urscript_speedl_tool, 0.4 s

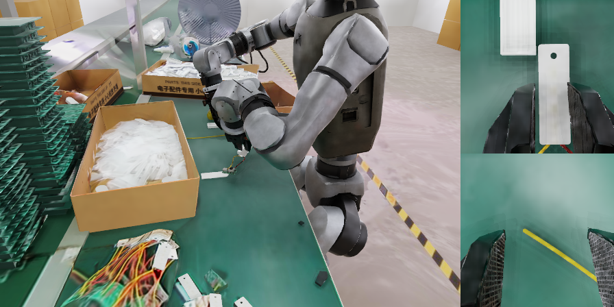R -10 363 808, 28 93 -23, -62 0 -78, 39. L 36 364 675, 21 87 45, 91 -1 -42, 15. Camera 403, 0 49 87, 100 0 0

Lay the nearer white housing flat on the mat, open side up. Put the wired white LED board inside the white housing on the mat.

speedl(in_tool([-0.082, -0.051, -0.029, 0.40, -0.19, -1.24]), a=5) # right
rq_move(131) # right
speedl(in_tool([0.083, -0.041, 0.062, 0.00, 0.00, 0.01]), a=5) # left
rq_move(255) # left
